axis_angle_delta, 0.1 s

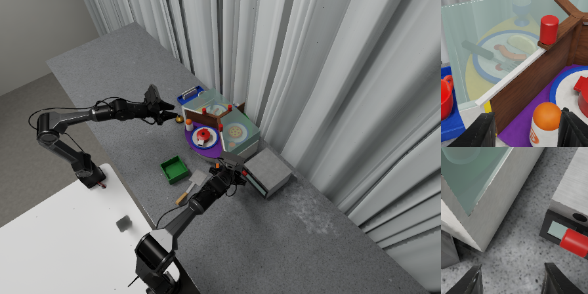R 451 -177 128, 57 31 -76, 46 -89 -2, 34. L 415 164 219, 84 -29 -45, -33 -94 0, 40. Camera 111 -516 1065, 34 41 -84, 77 -64 0

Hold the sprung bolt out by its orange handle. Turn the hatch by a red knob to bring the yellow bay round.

right position: -1.5 1.4 -1.0; rotation: 0.27 0.11 0.96 8.0; gripper: 3.5
left position: 2.9 -2.3 2.5; rotation: -0.33 -0.92 -0.20 6.9; gripper: 4.0
